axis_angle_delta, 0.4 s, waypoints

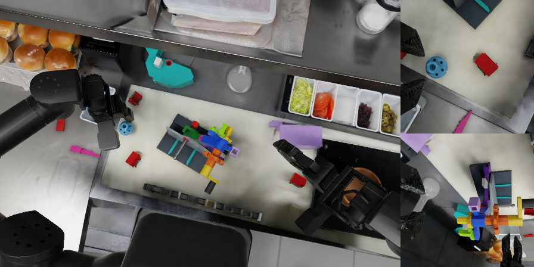R 364 -170 281, 46 64 -61, 19 60 77, 29. L 369 303 117, 1 0 -100, -43 90 0, 38. Camera 153 -9 1110, 23 6 -97, 23 -97 0

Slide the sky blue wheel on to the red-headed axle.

right position: 0.0 0.0 0.0; rotation: -0.62 -0.56 -0.55 0.1; gripper: 3.0
left position: 0.2 0.1 -5.3; rotation: -0.01 -0.40 -0.92 1.2; gripper: 3.8
